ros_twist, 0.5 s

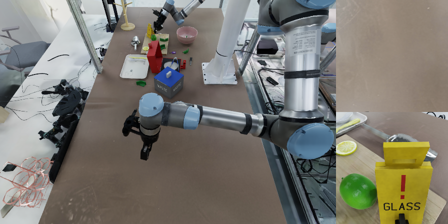R 563 -543 51, 51 42 -75, 64 -77 0, 8. L 475 804 275, 11 5 -99, -21 -97 -7, 87. Camera 377 1125 1005, 2 -58 -81, -100 -3 0

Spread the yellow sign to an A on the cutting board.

right_twist: {linear: {x: 0.000, y: -0.001, z: 0.000}, angular: {x: 0.00, y: 0.00, z: 0.00}}
right_gripper: {position: 0.003}
left_twist: {linear: {x: 0.000, y: 0.000, z: 0.000}, angular: {x: 0.00, y: 0.00, z: 0.00}}
left_gripper: {position: 0.087}
